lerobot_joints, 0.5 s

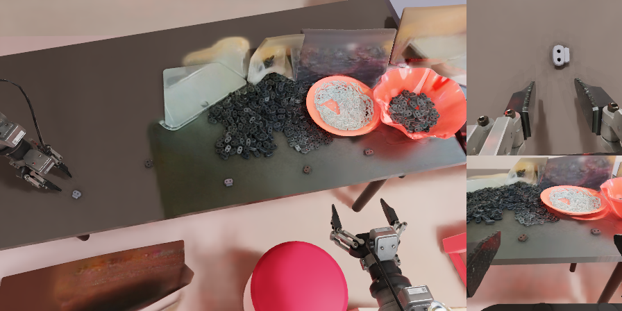R joints -102 76 35 126 12 -10 -4, 419 -221 125, 95 12 -27, 13 -99 2, 100. L joints -8 -35 51 -48 -7 -34 83, 497 462 33, -10 -24 -97, -91 41 0, 36. Camera 159 3 855, 45 4 -89, 2 -100 -4
{"right_j1.pos": -101.9, "right_j2.pos": 76.2, "right_j3.pos": 35.4, "right_j4.pos": 126.4, "right_j5.pos": 11.8, "right_j6.pos": -9.7, "right_j7.pos": -4.2, "right_grip.pos": 100, "left_j1.pos": -7.5, "left_j2.pos": -35.4, "left_j3.pos": 51.4, "left_j4.pos": -48.5, "left_j5.pos": -7.2, "left_j6.pos": -33.7, "left_j7.pos": 83.5, "left_grip.pos": 36}

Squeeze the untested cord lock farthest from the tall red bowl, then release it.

{"right_j1.pos": -101.9, "right_j2.pos": 76.2, "right_j3.pos": 35.4, "right_j4.pos": 126.4, "right_j5.pos": 11.8, "right_j6.pos": -9.7, "right_j7.pos": -4.2, "right_grip.pos": 100, "left_j1.pos": -10.8, "left_j2.pos": -33.7, "left_j3.pos": 59.2, "left_j4.pos": -52.7, "left_j5.pos": -9.9, "left_j6.pos": -33.0, "left_j7.pos": 80.1, "left_grip.pos": 36}
